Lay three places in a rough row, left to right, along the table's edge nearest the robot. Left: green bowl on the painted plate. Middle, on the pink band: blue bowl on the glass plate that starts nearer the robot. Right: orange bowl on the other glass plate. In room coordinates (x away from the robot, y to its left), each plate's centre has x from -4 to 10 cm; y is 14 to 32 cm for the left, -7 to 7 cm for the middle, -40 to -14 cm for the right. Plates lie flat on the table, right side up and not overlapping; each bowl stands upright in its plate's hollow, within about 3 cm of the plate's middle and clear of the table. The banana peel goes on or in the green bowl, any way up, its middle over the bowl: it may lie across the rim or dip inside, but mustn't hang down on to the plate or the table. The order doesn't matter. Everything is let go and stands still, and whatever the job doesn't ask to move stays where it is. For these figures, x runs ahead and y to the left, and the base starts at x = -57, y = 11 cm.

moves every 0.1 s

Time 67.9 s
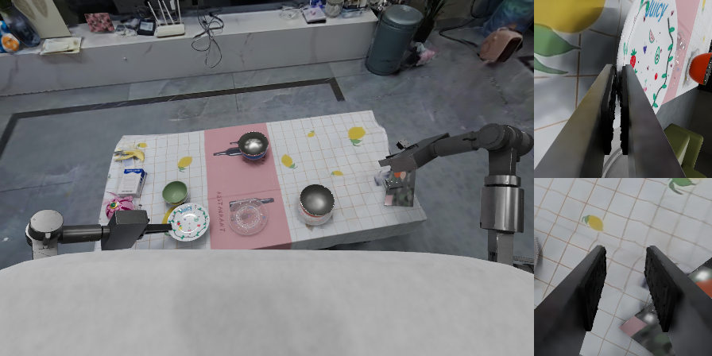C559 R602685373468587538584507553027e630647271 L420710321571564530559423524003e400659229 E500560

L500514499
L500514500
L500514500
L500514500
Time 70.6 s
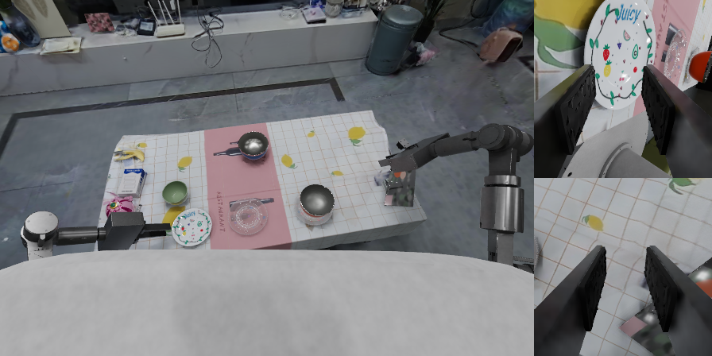C559 R602685373468587538584507553027e630647271 L417710320571564529559423525032e398659229 E500560

L491500519510506508500e487500506
L484498536518511515500e476499510
L480495549525516521500e466498515
L479490556529520524500e461496517
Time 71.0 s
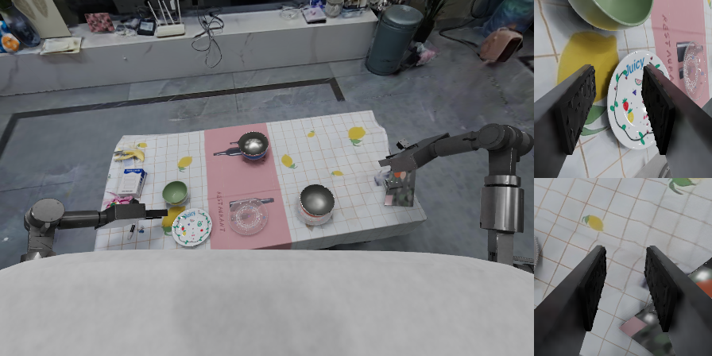C559 R602685373468587538584507553027e630647271 L410709337561570537578439488032e386658233 E500560

L482485558530522525500e460493519
L487482554529521525500e462492518
L493481545526519522500e467491515
L497484533520516517500e474492512
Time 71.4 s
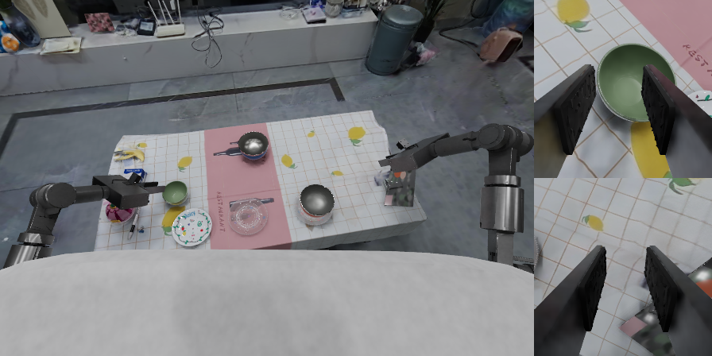C559 R602685373468587538584507553027e630647271 L406701358550571550581482445032e372655240 E500560

L498490519511509510500e484495508
L499497507504503504500e494498503
hold
hold
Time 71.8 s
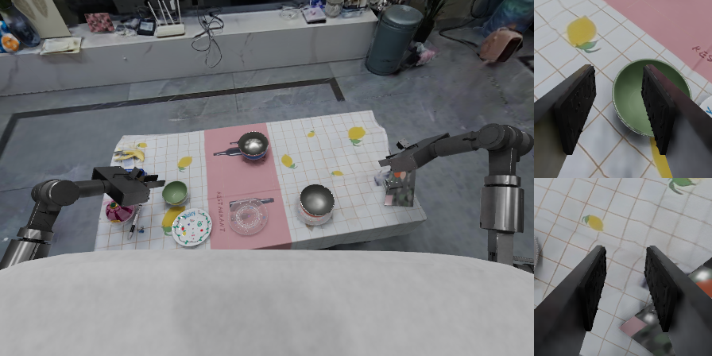C559 R602685373468587538584507553027e630647271 L406699361548570552579491440032e369653242 E500560

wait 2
L500506501
L501512502
L502514502
L502514502
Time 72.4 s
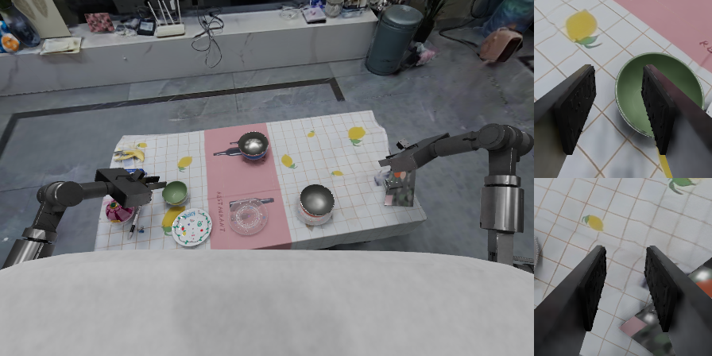C559 R602685373468587538584507553027e630647271 L406704362548571553579492440032e369654242 E500560

L502514502
L502512502
L502512502
L502513502
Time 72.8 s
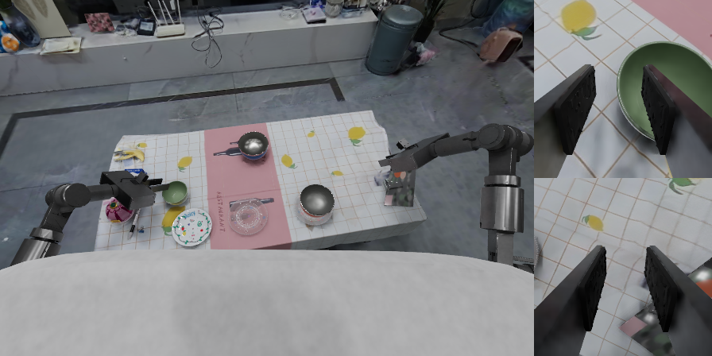C559 R602685373468587538584507553027e630647271 L406709363547571553579492440032e370654243 E500560

L502514502
L502514502
L503514502
L502512502
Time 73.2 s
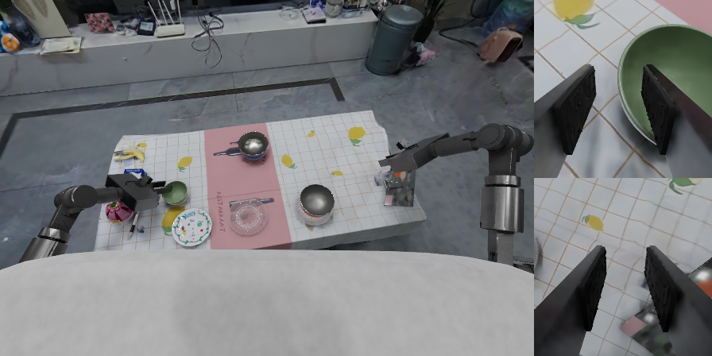C559 R602685373468587538584507553027e630647271 L407715364547571553579492440032e372654244 E500560

L501506501499500500468
L501501501499500500468
L501500501500500500488
L500501500500500500494
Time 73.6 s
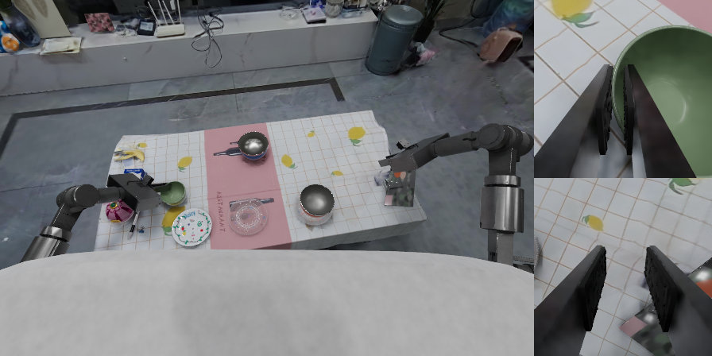C559 R602685373468587538584507553027e630647271 L407716365548571552579491440006e372654244 E500560

L500501499500500500494
L500501500500500500494
L500495500
L500488500
L500487500
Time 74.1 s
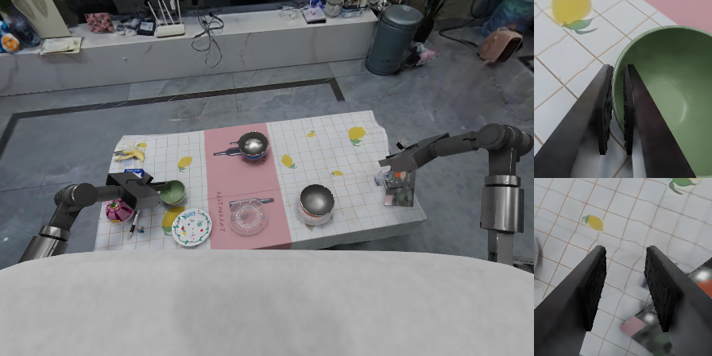C559 R602685373468587538584507553027e630647271 L408713364548571552579491440006e372654244 E500560

L500487500
L500492500
L500492500
L500488500
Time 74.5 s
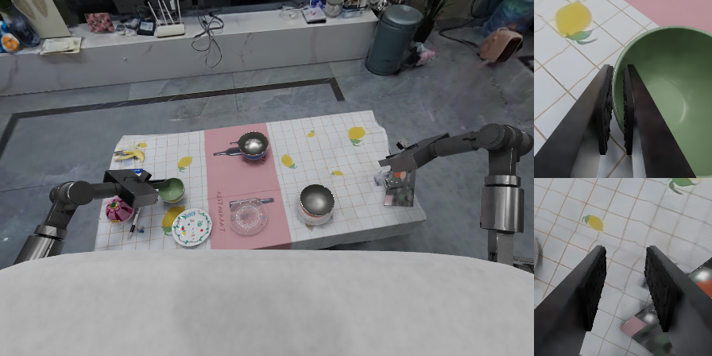C559 R602685373468587538584507553027e630647271 L408709364548571552579491439006e371654244 E500560

L499487500
L499487500
L500492500
hold
